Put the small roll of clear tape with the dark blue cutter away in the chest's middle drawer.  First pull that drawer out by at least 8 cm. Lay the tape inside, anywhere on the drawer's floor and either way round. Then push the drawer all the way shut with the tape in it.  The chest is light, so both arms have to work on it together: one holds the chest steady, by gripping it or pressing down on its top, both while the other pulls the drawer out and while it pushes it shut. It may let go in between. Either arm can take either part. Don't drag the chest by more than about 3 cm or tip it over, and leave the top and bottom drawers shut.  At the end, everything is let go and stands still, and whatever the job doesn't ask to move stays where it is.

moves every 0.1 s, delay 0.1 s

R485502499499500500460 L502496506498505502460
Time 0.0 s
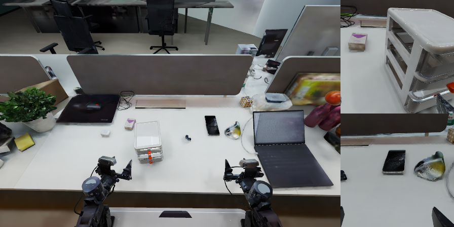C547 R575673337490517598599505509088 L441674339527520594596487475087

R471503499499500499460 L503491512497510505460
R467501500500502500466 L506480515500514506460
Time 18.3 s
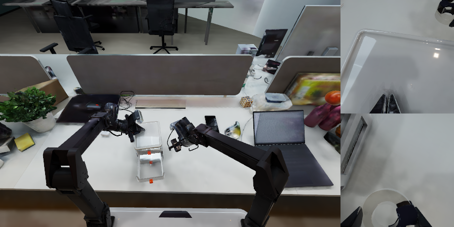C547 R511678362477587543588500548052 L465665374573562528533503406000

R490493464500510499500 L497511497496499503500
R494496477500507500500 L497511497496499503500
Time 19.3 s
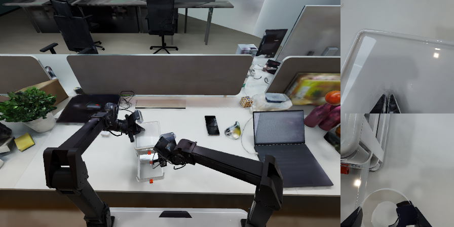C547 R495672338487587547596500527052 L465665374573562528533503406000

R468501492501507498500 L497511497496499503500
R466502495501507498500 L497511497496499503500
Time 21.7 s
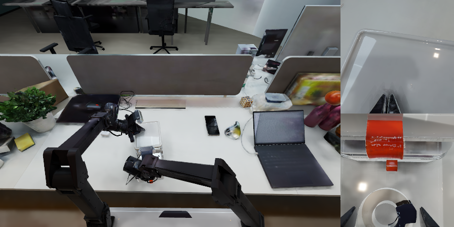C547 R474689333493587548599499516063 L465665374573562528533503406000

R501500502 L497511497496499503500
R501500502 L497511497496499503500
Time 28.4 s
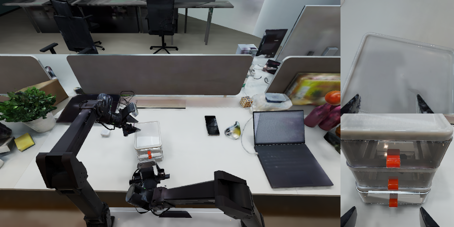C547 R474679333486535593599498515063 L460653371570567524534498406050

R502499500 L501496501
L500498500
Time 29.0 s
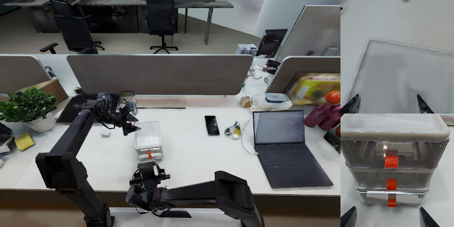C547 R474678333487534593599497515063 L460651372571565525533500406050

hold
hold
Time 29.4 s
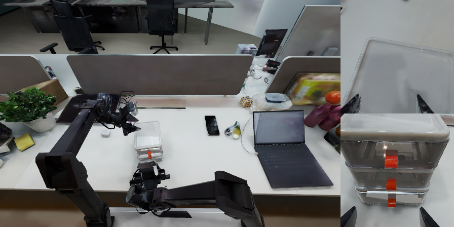C547 R474678333487534593599497515063 L460651372571565525533500406050

hold
hold
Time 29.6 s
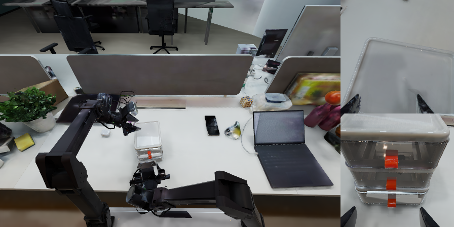C547 R474678333487534593599497515063 L460651372571565525533500406050

hold
hold
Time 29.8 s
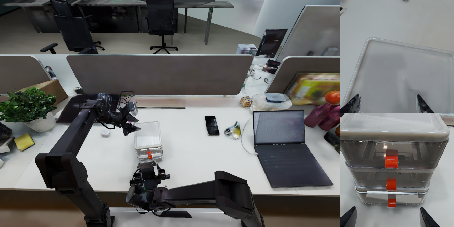C547 R474678333487534593599497515063 L460651372571565525533500406050

done
